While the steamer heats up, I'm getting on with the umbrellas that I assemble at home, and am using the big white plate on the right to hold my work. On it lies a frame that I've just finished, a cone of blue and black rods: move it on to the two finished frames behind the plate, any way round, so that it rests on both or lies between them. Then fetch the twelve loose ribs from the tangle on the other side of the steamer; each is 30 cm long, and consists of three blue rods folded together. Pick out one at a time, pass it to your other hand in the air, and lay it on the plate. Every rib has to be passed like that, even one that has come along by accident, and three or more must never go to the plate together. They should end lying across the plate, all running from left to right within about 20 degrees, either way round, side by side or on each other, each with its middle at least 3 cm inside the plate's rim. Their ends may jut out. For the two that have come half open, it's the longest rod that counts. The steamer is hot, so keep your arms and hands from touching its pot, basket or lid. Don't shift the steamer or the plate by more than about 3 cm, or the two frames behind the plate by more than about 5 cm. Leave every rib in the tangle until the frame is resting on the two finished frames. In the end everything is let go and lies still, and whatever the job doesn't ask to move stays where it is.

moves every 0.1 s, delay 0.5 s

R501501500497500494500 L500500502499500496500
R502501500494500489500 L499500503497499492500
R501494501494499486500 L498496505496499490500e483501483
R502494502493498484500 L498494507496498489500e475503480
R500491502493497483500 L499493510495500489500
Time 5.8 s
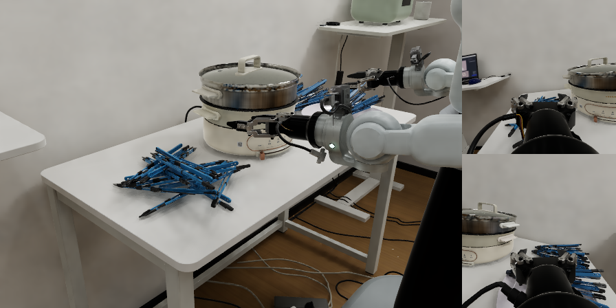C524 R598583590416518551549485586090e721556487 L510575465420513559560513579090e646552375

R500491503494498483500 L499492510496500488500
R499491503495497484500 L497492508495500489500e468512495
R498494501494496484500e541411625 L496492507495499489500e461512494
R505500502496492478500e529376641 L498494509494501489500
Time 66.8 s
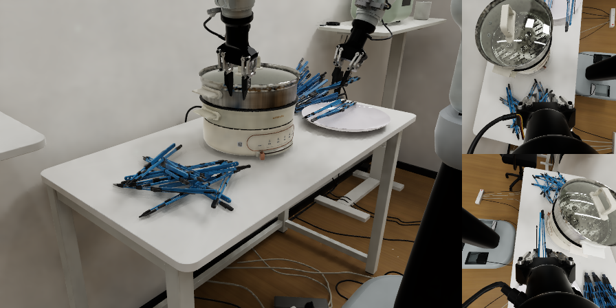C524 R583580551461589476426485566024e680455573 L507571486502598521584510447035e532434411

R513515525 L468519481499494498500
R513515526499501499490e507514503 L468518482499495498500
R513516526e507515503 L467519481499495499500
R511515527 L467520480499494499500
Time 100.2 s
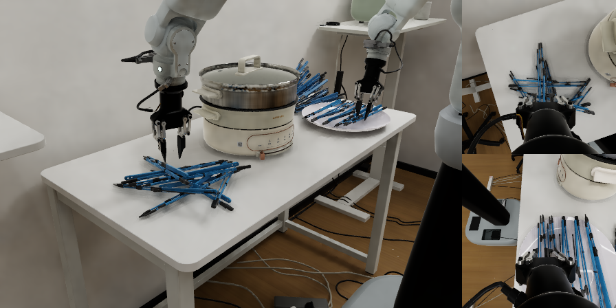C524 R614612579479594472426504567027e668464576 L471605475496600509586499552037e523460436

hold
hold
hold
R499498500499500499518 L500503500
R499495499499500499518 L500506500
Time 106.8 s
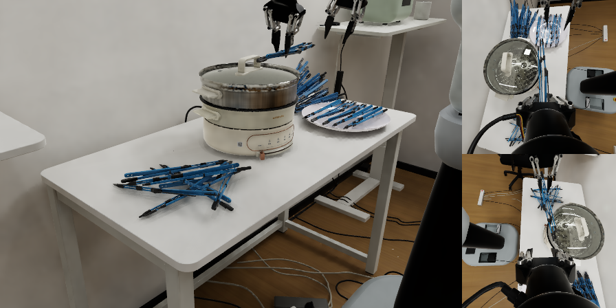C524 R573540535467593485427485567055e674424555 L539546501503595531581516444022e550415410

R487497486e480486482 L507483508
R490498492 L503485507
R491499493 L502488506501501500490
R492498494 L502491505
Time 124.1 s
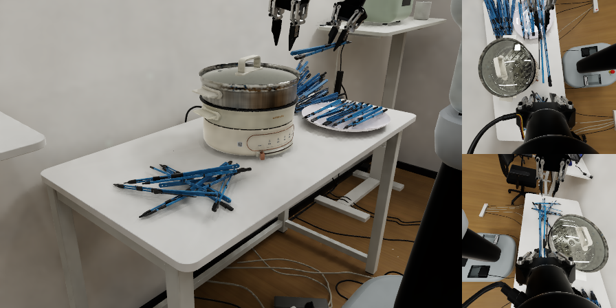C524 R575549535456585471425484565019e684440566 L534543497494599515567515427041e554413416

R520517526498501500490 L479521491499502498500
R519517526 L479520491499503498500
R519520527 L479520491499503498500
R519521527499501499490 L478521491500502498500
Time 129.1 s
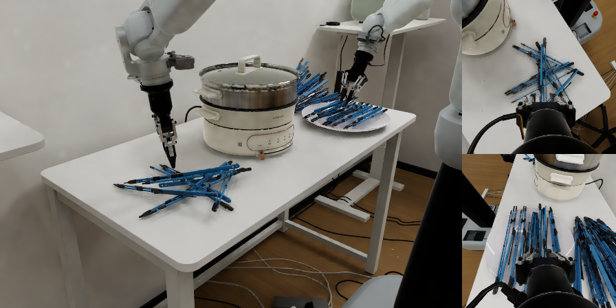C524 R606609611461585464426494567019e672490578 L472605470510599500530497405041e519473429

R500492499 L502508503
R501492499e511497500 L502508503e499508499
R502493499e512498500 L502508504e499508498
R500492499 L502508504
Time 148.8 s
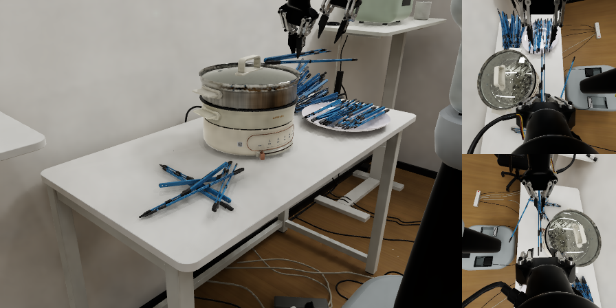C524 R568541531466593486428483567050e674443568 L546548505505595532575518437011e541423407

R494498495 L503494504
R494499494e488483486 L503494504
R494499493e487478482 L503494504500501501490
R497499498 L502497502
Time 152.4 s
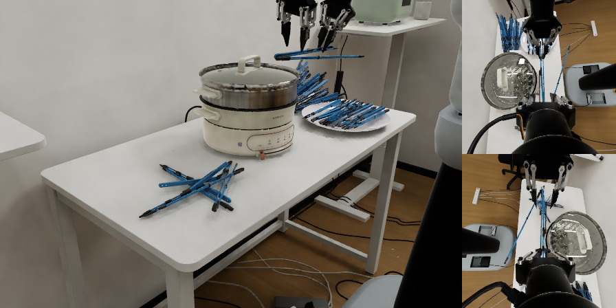C524 R566550530466593487425482564014e662428558 L542544502506595531572517433043e545420406

R518517527 L479522485
R519518527499500499490 L479522485500499498500
R519518527 L479522486500499497500
R519518527499499499490e516517511 L478522485
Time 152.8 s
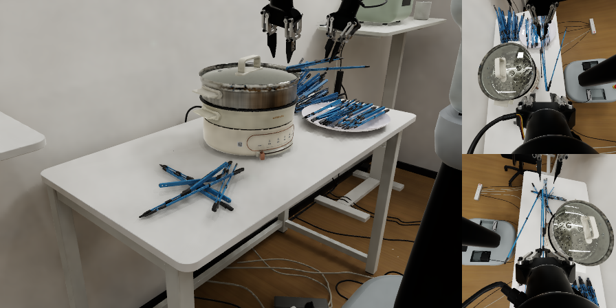C524 R574558539468594485424484563014e666431560 L534551495508595530572515433043e541424401

R519518526e516519512 L478522485500499498500e486520491
R517518527 L479523484500500498500e486521491
R518519527499500499490 L479523485500499497500
R519519527 L479523485
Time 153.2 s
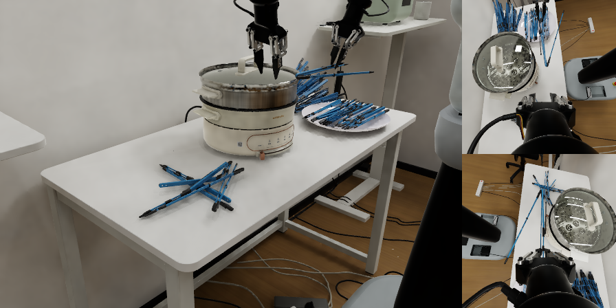C524 R580565550468594484423484562014e671435564 L526559490510595530572514432043e536430399

R519519527499500499490 L478523484500499498500
R519519526499499499490 L479523484
R519519528e510518508 L478523483499499498500
R519519527500500498490e511519508 L478523483
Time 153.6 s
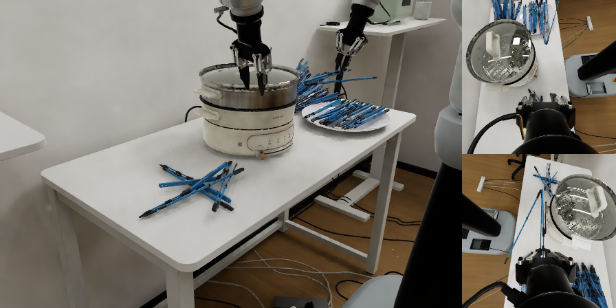C524 R587571560469594483421485560013e675440567 L519567484513595529572512431043e532436398

R518519526499500499490 L477523483500499498500e489522494
R517518525 L478524482e490524493
R519519527499500499490 L478523484500499498500
R520520526499499498490 L479522484
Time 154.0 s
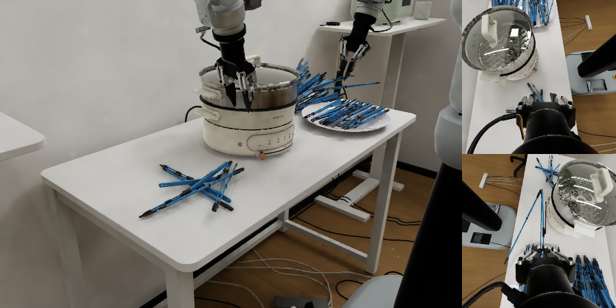C524 R593577569471594482420486559013e677444569 L512575480515595529572510431043e528442398

R520520527 L478523483499499498500
R521521526e505518506 L478524482
R521521526500499499490e505520506 L477523483500499498500
R520520525 L478523483e492525498
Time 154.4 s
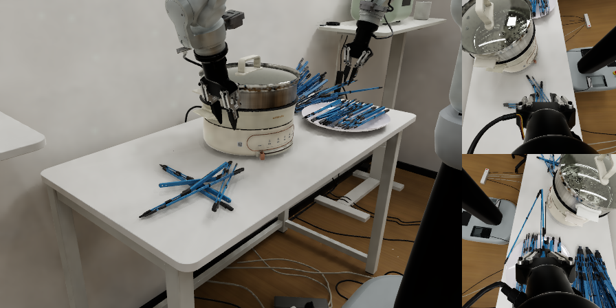C524 R600585580472594480419488558013e680451572 L503584473517594528571508430043e524450398

R519520526499499499490 L477523482499499499500e493526498
R519521525 L478523482499499498500
R518522523 L479522483
R512515513 L485515487
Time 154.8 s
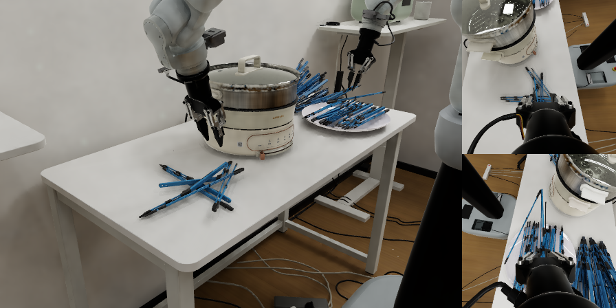C524 R607592591473594480418489556013e680457574 L495593468520594528571506430043e521457400

R509515509 L488513489
R507515508 L488512491500500499500
R509516508 L488514489
R507513506 L490511493
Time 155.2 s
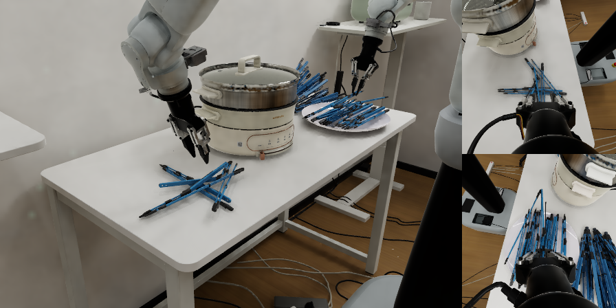C524 R613599601474594479417489555013e679463575 L487601462522594527571504430043e519465401

R505511505 L492508495
R504509503e501510502 L494507495500500499500
R503507503e502509501 L495506496e499512498
R503507503 L495506496
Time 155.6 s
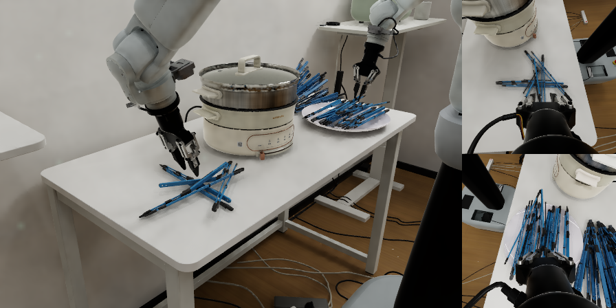C524 R617605604474594479417490555013e678467576 L483606458523594527571503430043e517471403

R505507504 L494506495
R505507503 L493507491
R502505502 L496504493
R501503500 L498502496
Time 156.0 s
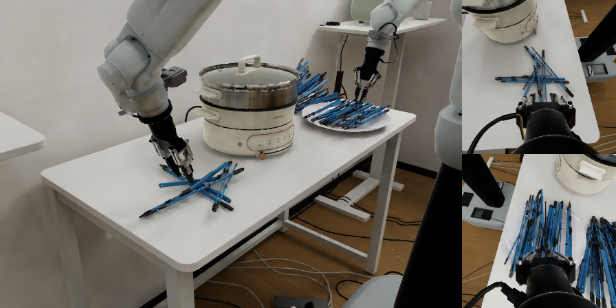C524 R618608606474594479417489555013e677470577 L481609457523593527571503429043e517474404

L499501497
L499501497
L500501497
L500501497
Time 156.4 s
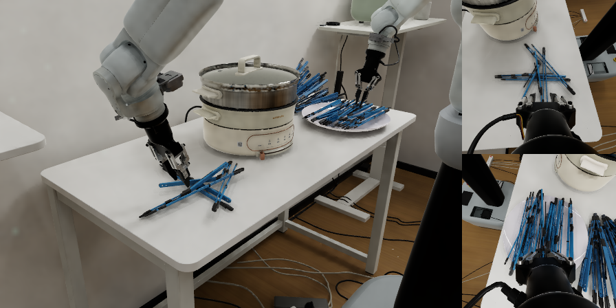C524 R619610607474594479417490555013e677472577 L479610456523593527571503429043e517477404

L500500497
L500500497
L500500498
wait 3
R500497500500499499532 L500503500
R499495499500499499532 L501506501
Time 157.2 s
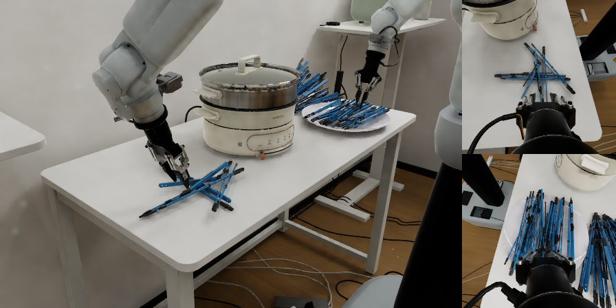C524 R619610607474594479417490555013e677472577 L479610456523593527571503430043e517477404

R498494499500500500527 L502508502
R500494499500500500510 L502508503
R502495499 L502507505
R502495499 L503507506500501499500
R501494498 L504507508e499510502
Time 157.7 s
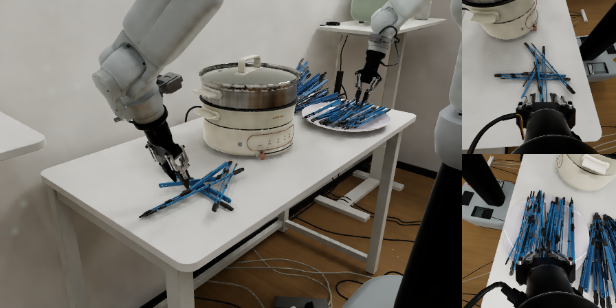C524 R619609607475594479417490554034e677472577 L479611455523593527571503430043e517478404

R501494499 L503508507e500510501
R501494500 L503507506
R502495499 L501508501
R502495499 L502508503
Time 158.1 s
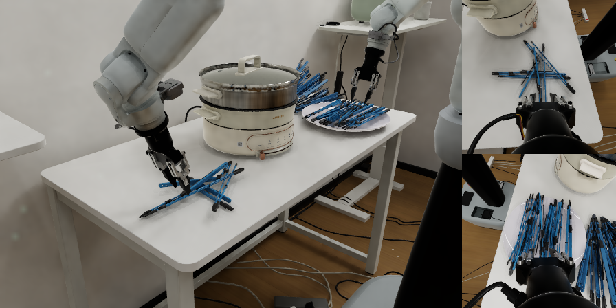C524 R618608607475594479417490554044e677471577 L479614455523593527572502431043e516480404

R502495499 L502508504
R502494499 L503508506
R502496499 L503505507
R502498499 L503502507
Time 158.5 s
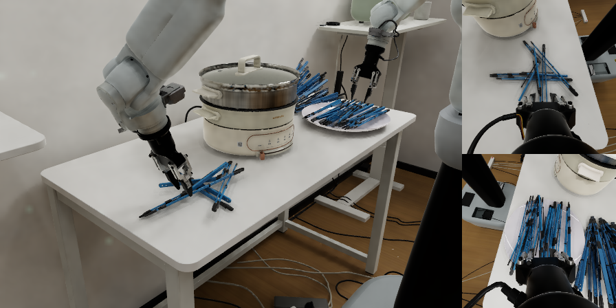C524 R618605606475594479417490554044e679469577 L481617457524593527572502430043e516483405

R502500500 L502501507e500503500
R502501500 L502501506e500503500
R502501500 L501500504
R502501500
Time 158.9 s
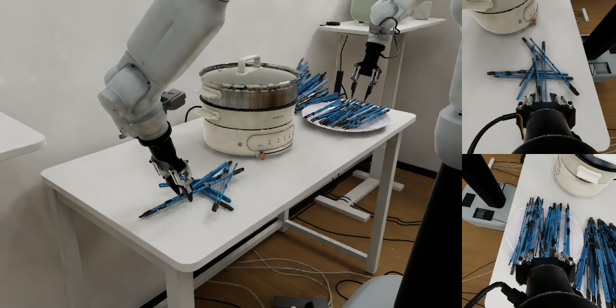C524 R618603606475594479417490554044e680468576 L481620456524593527572502430043e516485405

hold
hold
hold
hold
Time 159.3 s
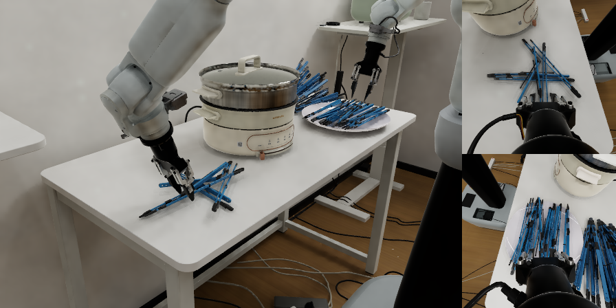C524 R618603606475594479417490554044e680467576 L481620458524593527571502430043e516485405

hold
hold
R500500500500500500519 L501501500500500500460
R500500500500500500519 L501501500500500500460
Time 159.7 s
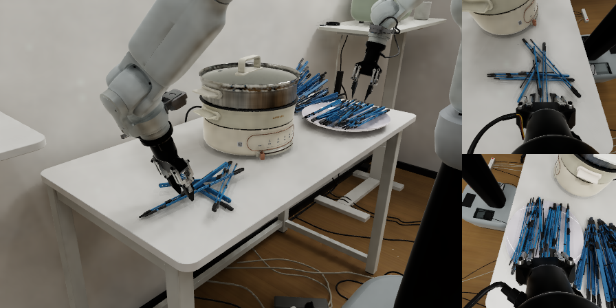C524 R618603606475594479417490554044e680467576 L481620458524593527571502430043e516485405

R500500500500500500514 L500500500500500500467
L500500500500500500476
L500500500500500500476
L500500500500500500476
hold
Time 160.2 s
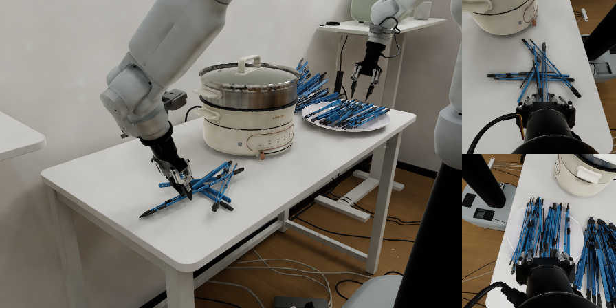C524 R618603606475594479417490554059e680467576 L481620458524593527571502430024e516485405

R493490489 L502483501
R485481478500501500500 L503466501
R475471467500501502500 L511453505501499501490
R472466463501502502500 L521451504501498502490
R471464461e520483493 L536454511502499502490e512466456
R470463460500501503500e518487493 L542458514502499502490e514475455
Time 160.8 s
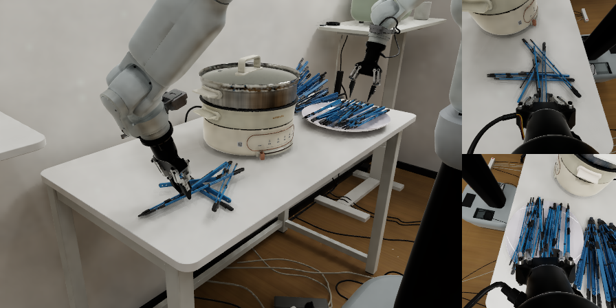C524 R618602605476595479417491555063e681466576 L482618458525593526571501429024e517482403

R469464461500501504500 L546461520503499502490
R471464461501501503500 L545461522503499502490
R470464461 L544464522503499502490
R470463460501500502500 L544466522502499502490
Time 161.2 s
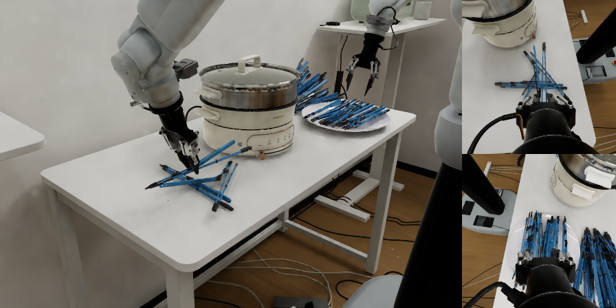C524 R610591591475595481419490558063e685459574 L489601460521594526572503430024e519470394

R470464461e502492496 L544466525502500502490
R471464460501500502500e501494497 L543466528502500502490e506495489
R470464459501501503500 L542467529502500502490e503498494
R472465459 L542467531503499502490
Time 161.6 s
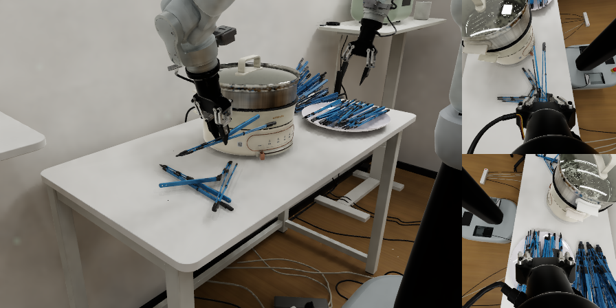C524 R600578576472594482421488560063e689454571 L505586469516595528573508432024e524461383

R471465460501500502500 L540467532502499502490
R471466461 L540468533501501502490
R472466460502500502500 L536468536502501503490
R472465460 L534469537502501503490
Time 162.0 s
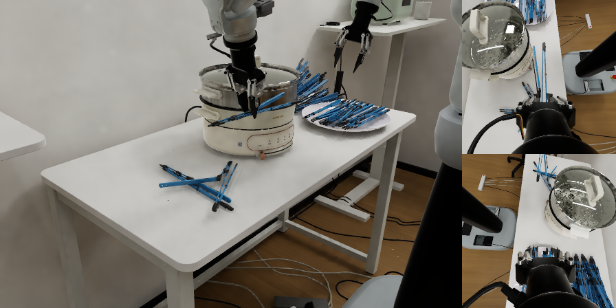C524 R589565562470594484424486563063e688449570 L522574479513595529573511432024e526457381

R472466459501500501500 L532467537501501503490
R471468460502500501500e469470483 L530466537501500503490e507470538
R476480468e470471482 L520470527e511469528
R483491479502498501500 L509478514
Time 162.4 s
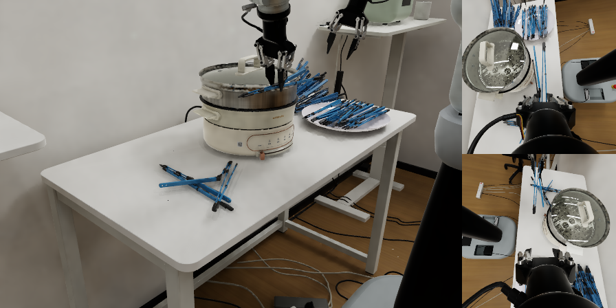C524 R579552547468594486426485565063e682443568 L536561492509595531574514434024e526452386

R488498486 L503484508
R489499489e482482485 L504487507e512479509
R491499490e482478481 L504488506e515475510
R494499496 L500490504
